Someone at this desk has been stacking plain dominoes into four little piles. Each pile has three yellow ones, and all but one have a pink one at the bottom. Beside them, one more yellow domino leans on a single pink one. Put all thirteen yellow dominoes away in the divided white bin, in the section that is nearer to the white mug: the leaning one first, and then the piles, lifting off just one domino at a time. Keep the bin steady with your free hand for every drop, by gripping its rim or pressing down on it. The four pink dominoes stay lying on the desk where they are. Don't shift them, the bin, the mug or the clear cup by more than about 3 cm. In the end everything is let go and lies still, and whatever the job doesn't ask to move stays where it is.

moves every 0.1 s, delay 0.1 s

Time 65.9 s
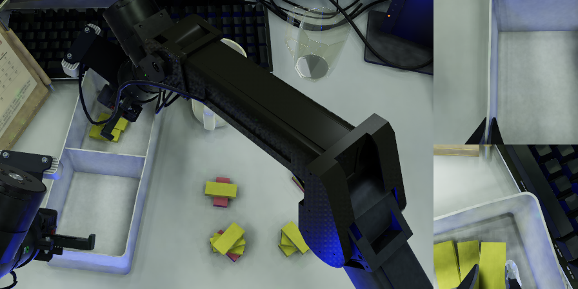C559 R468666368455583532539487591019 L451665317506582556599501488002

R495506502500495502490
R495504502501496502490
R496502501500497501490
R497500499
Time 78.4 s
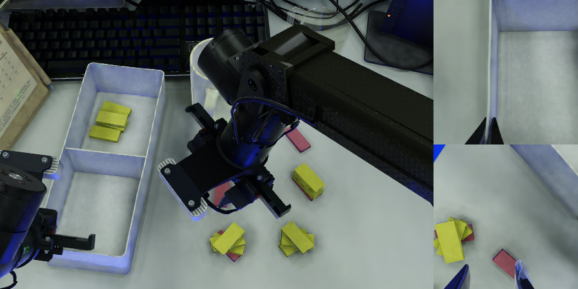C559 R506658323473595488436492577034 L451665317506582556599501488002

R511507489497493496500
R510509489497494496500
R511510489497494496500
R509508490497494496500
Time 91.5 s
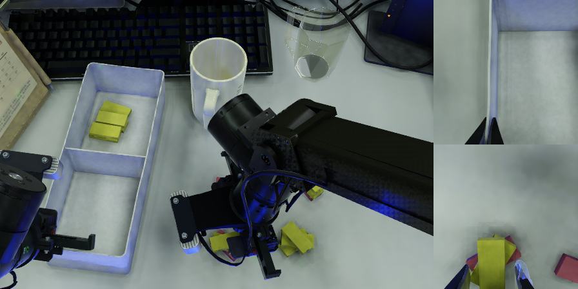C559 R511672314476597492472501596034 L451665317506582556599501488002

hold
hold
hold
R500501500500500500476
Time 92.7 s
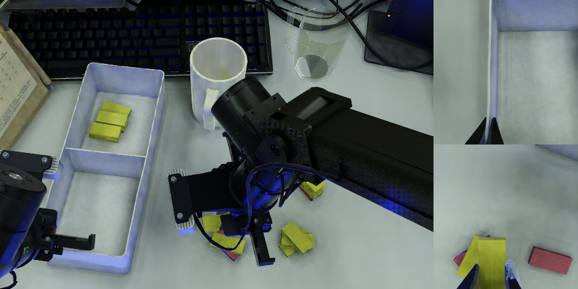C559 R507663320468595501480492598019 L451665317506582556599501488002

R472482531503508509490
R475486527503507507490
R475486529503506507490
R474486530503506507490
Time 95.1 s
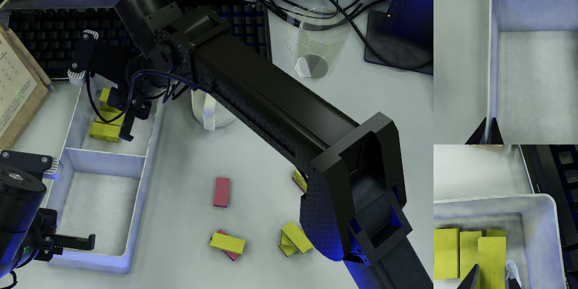C559 R469666367451584524520484597019 L451665317506582556599501488002

R495501504501502502490
R496501503
R496497503
R496495502502500502490
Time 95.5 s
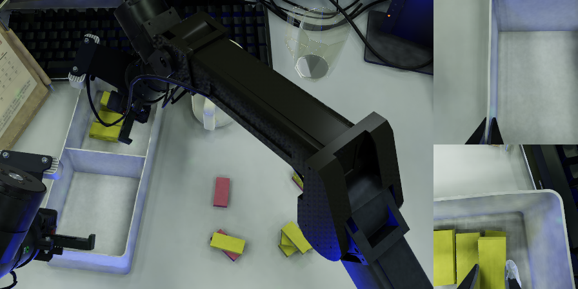C559 R469669368452584525522484596019 L451665317506582556599501488002

R496495502
R496495502
R496494502
R497495501
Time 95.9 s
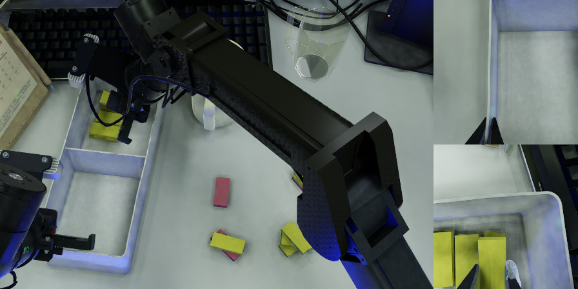C559 R468669368451584525522484596019 L451665317506582556599501488002

R498497501
R500498500
R500498500
R500498500
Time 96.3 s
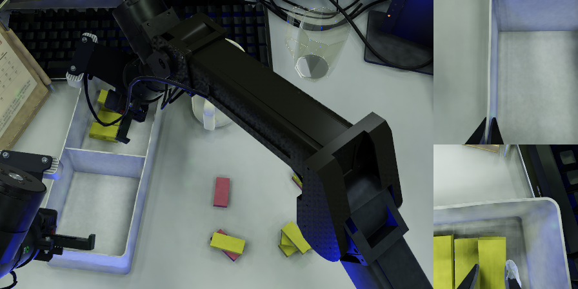C559 R468668368451583526522483596019 L451665317506582556599501488002

R500497501
R500498501
hold
hold
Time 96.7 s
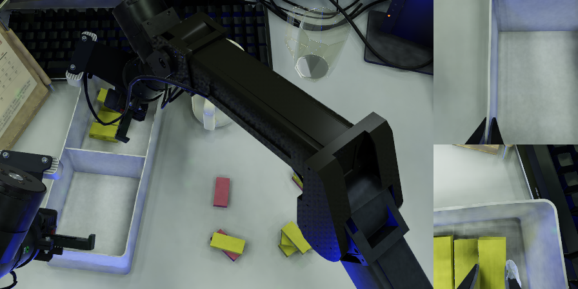C559 R468668368450583526522483596019 L451665317506582556599501488002

hold
R501500499500500500517
R501499500500500500517
R503480497500501500512
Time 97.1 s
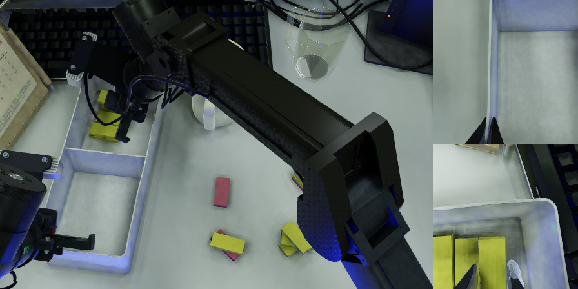C559 R468668368450583526522483596028 L451665317506582556599501488002

R505461493500501499500
R513461484499501499500
R519472475499501498500
R522484472498501497500
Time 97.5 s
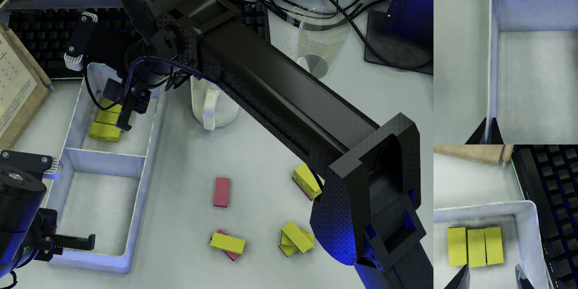C559 R471655365451583526523483596034 L451665317506582556599501488002

R513491483
R514497482500501499500
R519505476499501498500
R523505471498501497500
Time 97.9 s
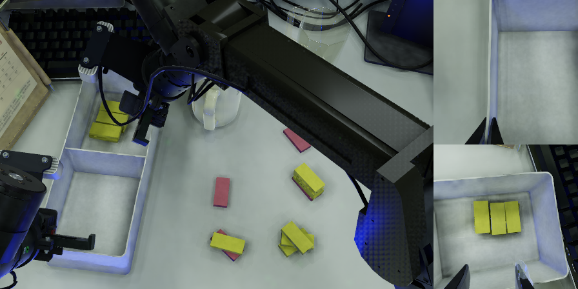C559 R478652356453585525523485596034 L451665317506582556599501488002

R515501481
R515505480499501498500
R519511476498501497500
R523513471497501496500
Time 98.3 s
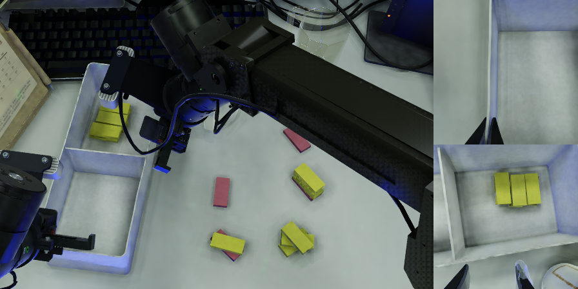C559 R486653346456587523524487596034 L451665317506582556599501488002

R516509481498501497500
R516510481498501497500
R519514476496501496500
R523516470495501494500
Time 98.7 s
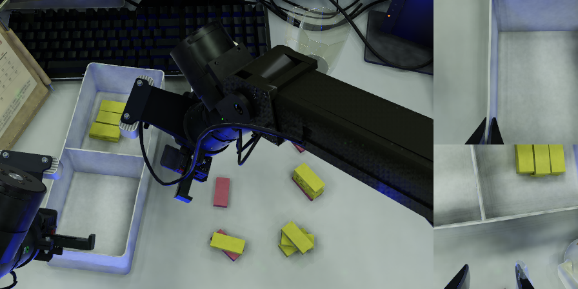C559 R493656338459589520524489596034 L451665317506582556599501488002

R516512479497500496500
R517513479496500495500
R521515475495501494500
R525518470494501493500
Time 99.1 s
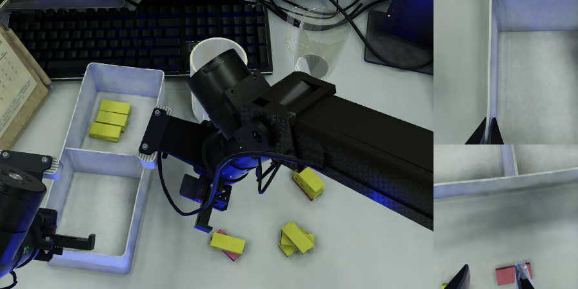C559 R500659329464592516524492597034 L451665317506582556599501488002

R518514477495501494500
R516516480495500494500
R517518480494500494500
R518519479494501493500
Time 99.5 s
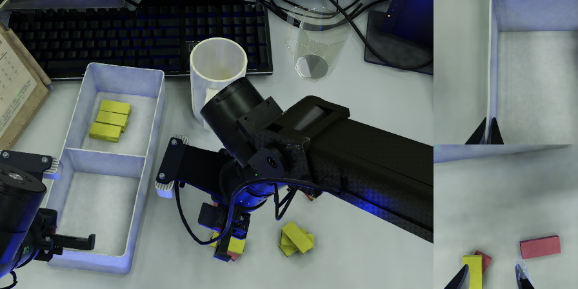C559 R506664321470595511524497597034 L451665317506582556599501488002

R515516482495501494500
R512513485496500495500
R509510489497500496500
R506511493498500497500
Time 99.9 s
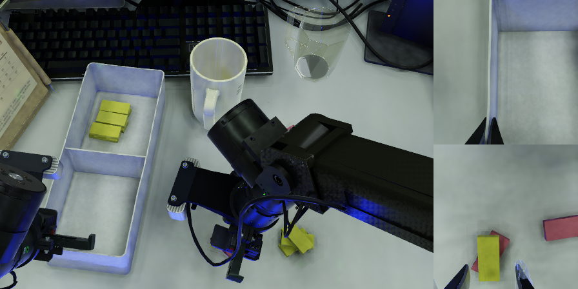C559 R510668315475597506525500597034 L451665317506582556599501488002

R504512496
R503513498
R502514498
R503514498
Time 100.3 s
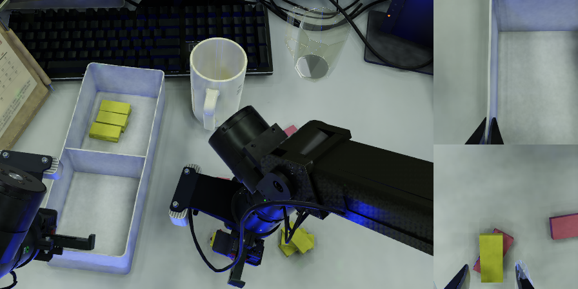C559 R511670314475597506525500597034 L451665317506582556599501488002

R503513498
R503512498
R503510498
R503508498
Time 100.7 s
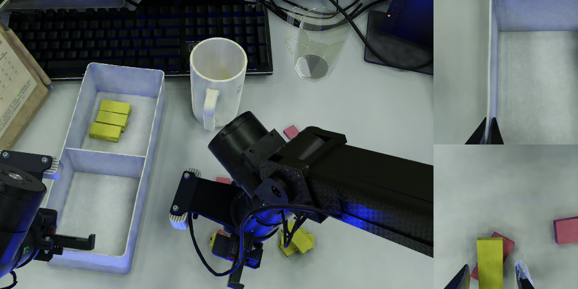C559 R511672314475597506525500597034 L451665317506582556599501488002

R503507498
R504507497
R503504498
R501502499
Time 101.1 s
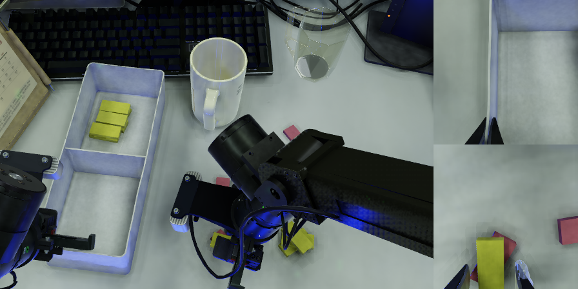C559 R512674314476597505525501597034 L451665317506582556599501488002

hold
hold
hold
hold
R500500500500500500475
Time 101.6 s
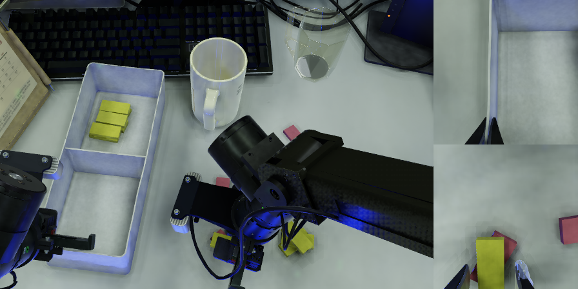C559 R512674314477597505525501597034 L451665317506582556599501488002

R500500500500500500475
R500500500500500500486
R500500500500500500491
R500500500500500500491
